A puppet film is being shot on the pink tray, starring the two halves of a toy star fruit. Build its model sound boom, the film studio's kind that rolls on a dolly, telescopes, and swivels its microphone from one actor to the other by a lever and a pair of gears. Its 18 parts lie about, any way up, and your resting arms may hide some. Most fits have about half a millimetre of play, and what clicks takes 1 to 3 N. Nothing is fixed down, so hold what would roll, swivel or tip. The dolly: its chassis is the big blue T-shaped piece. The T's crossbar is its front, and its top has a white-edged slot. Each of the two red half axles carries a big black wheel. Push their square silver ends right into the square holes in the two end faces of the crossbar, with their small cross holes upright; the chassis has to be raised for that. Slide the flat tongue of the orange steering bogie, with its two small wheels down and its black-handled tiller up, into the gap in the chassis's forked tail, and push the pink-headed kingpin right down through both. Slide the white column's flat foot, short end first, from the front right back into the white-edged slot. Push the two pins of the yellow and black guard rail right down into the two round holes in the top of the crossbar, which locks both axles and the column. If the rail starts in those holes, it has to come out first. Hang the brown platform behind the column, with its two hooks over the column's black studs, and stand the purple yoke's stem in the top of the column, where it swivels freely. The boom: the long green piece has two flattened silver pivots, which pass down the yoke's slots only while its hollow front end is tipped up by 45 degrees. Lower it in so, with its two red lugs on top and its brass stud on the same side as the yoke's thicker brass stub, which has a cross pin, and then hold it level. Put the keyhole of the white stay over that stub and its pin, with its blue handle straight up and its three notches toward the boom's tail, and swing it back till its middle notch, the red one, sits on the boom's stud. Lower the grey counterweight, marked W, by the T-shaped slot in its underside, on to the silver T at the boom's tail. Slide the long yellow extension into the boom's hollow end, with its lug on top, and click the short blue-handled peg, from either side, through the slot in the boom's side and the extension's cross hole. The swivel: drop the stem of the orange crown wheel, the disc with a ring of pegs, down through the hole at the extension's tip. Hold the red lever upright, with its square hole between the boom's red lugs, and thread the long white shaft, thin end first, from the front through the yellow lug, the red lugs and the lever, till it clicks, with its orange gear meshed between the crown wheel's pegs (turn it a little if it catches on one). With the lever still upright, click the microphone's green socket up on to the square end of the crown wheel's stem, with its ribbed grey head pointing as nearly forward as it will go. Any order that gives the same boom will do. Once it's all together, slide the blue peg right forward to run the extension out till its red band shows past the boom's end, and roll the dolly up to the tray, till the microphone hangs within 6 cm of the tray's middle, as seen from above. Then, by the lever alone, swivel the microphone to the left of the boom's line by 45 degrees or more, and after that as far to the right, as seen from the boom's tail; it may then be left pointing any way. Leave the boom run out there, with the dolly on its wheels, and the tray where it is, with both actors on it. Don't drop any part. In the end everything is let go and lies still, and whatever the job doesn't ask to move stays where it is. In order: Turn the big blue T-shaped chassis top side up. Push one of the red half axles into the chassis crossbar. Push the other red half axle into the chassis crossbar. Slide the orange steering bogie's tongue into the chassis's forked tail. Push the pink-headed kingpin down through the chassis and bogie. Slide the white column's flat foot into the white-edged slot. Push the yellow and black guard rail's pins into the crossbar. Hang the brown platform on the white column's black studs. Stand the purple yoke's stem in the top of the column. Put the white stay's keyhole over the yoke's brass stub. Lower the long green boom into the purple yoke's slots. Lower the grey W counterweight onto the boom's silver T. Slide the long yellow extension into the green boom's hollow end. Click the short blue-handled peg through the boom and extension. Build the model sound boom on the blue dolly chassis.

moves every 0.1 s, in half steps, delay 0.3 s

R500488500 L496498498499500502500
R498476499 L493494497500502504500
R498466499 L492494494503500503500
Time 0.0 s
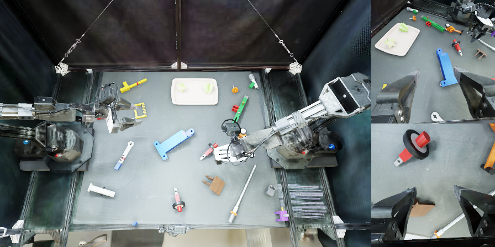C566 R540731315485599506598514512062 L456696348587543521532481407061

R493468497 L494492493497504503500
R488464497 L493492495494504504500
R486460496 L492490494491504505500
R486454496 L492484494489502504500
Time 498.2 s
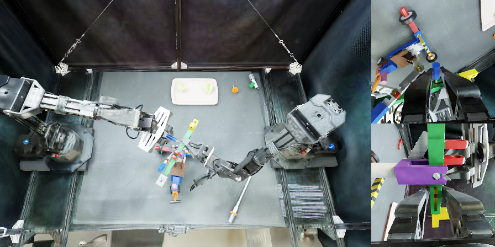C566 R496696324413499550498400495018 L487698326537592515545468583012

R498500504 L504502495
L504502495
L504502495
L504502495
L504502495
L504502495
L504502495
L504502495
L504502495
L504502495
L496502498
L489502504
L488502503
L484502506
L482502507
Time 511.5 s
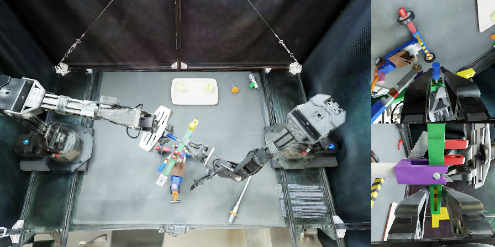C566 R495696324413499550498400495018 L487697327537592517544467583012

L504504491
L502502494
hold
L502500496
L502500496
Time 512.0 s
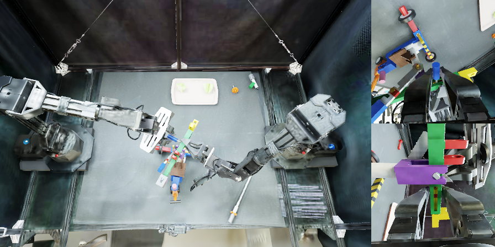C566 R495696324413499549498400495018 L488698326536592516545467583012

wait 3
L492500503
L486502507498500499490
L485502509
L482500512
L478500515
L474500519
L476500520
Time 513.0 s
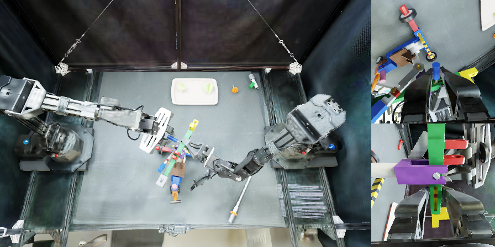C566 R495696324413499549498400495018 L488698325537592516545468584012

L482502521
L488502517
L491502516
L494502513
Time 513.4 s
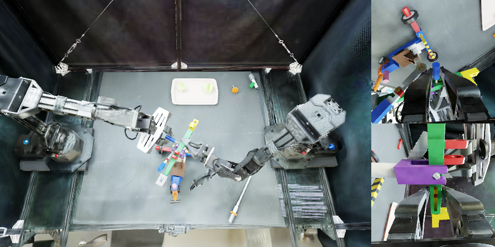C566 R495696324413499550498400495018 L486698325538591515545468583012

L494504513
L496500514
L494502513
L496502514
L494504513
L494502513
L494504513
L495502511
L497502507
L497502503
hold
L497502503
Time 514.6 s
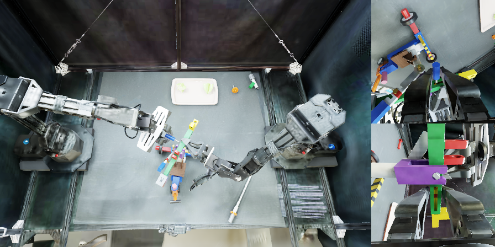C566 R495696324413499550498400495018 L486698326537592515544468584012

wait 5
L498500499
L499498497498502499490
L499498497
L499496497
hold
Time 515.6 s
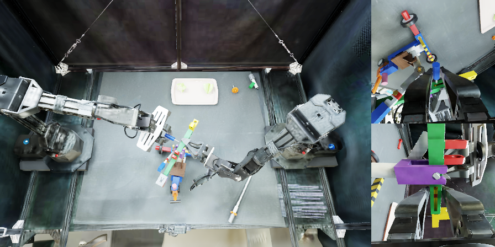C566 R495696324413499550498400495018 L485698327537592515545468583012

L501496498
hold
hold
hold
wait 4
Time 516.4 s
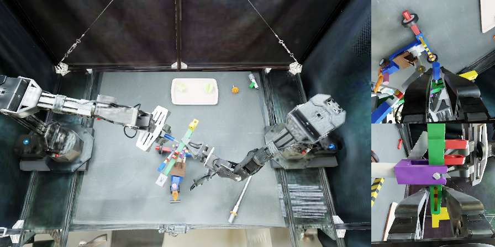C566 R495696324413499550498400495018 L485698326537592514545469583012

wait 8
L499502497501500503490
L500502496503498503490
L502500494
L505502493
L507504494
L509504493
L509504493
L508504492
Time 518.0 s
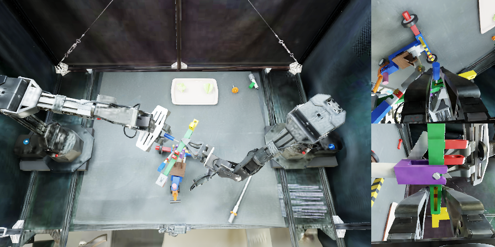C566 R495696324413499550498400495018 L485697327536592515545468584012

L506504492
L508504492
L507504490
L506506492
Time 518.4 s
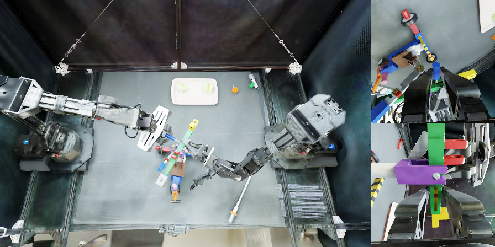C566 R495696324413499550498400495018 L485697326536592516545468584012

L506506492
L508506492
L510504491
L514504488
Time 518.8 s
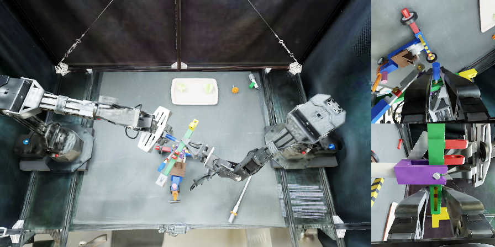C566 R495696324413499550498400495018 L486697326536592516545468584012

L511504490
L508502492
L504504495
L504504495
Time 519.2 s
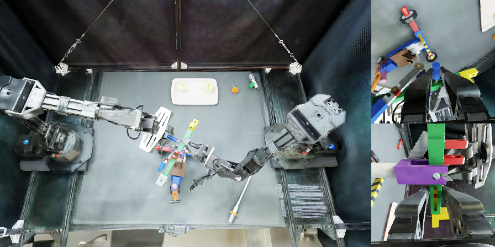C566 R495696324413499550498400495018 L487698326536592516545468584012

L505504493
L503504493
L502502496
hold
hold
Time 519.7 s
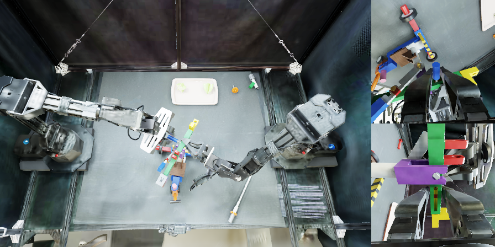C566 R495696324413499550498400495018 L488698325536592516545468584012

hold
L506500496
L509500495
L512502492
L512500492500502500490
L513504490
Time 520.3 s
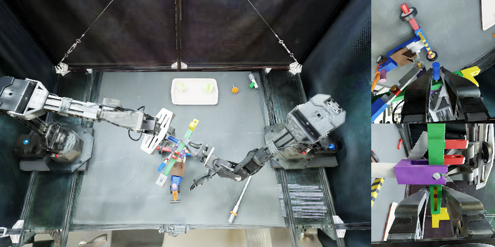C566 R495696324413499550498400495018 L489698324536592516545468583012

L511502490
L506502492
L502502494
L502500494
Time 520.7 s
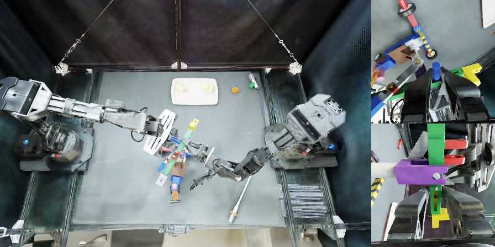C566 R495696324413499550498400495018 L491698323536592516545468583012

L502502494
L502502496
L502502496
L502502494
L502502496
L502502494
L502500496
L502502496
hold
L502502496
hold
L502502496
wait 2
L502502496
L502502496
L502502496
L502502496
L502502496
L502502496
hold
L502502496
hold
L502502496
R500500500500500500519 L502502496
R499500502500502500519 L502502496
R500502500500502500516
hold
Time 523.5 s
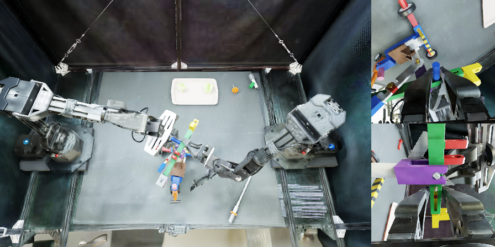C566 R495696324413499550498400495019 L491698323535592516545468583012

L497500503
L498498506
L497500503
R510500491 L498498504
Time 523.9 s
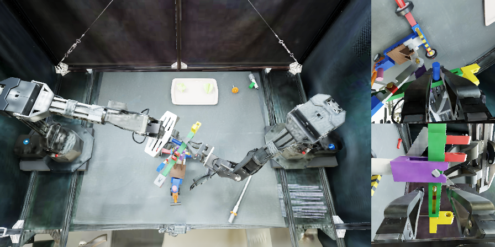C566 R495696325414499550499400495036 L492698322536592515546468583012

R522502485
R530500480
R533502484
R536502492
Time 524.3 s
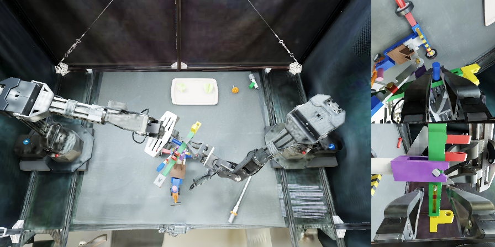C566 R496696324414499551499400495036 L492698322536592515546468583012

R538502499
R539502500
R528500501
R526502509497500503500
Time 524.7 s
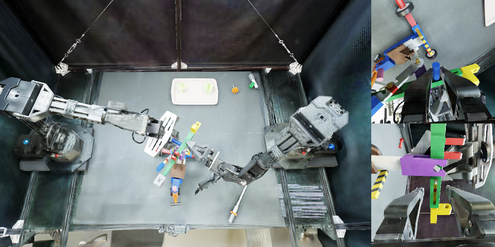C566 R500697321414499551498400494036 L492698322536592515546468583012

R528506516494502504500
R532508522491504505500
R532510522492506503500
R530508522495506502500
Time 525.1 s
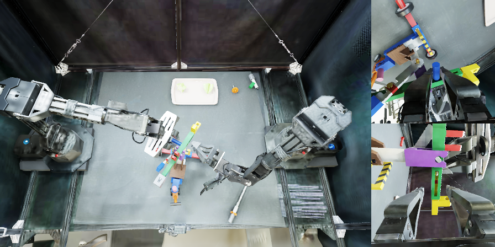C566 R504697321414499551499400495036 L492698322536592515546468583012

R526506524494506504511
R528508527493506506511
R526510531491506505507
R527512533492506503500
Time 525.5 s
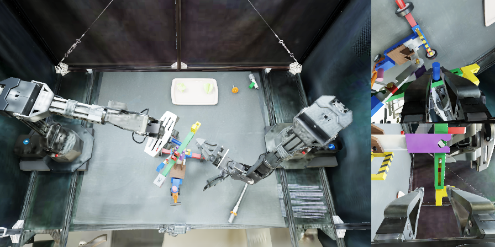C566 R509699325416499554501400499038 L492698322536592515546468583012

R527512533492506503500
R527512538494508504500
R526510540493510506500
R521510531494508504500
